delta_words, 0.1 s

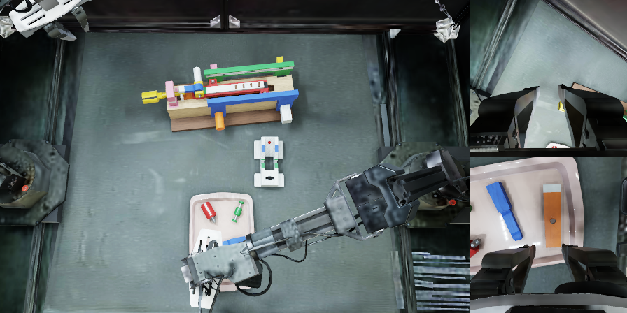R -52 949 -11, 2 100 -1, -13 0 -99, 32. L -311 753 455, 8 99 12, 86 -12 50, 22. Camera 993, 1 97 25, 100 -1 0

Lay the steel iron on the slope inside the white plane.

R left 5 up 8 near 4 ccw 1 tipleft 1 L right 1 down 12 away 1 tipnear 1 tipleft 1 close 1
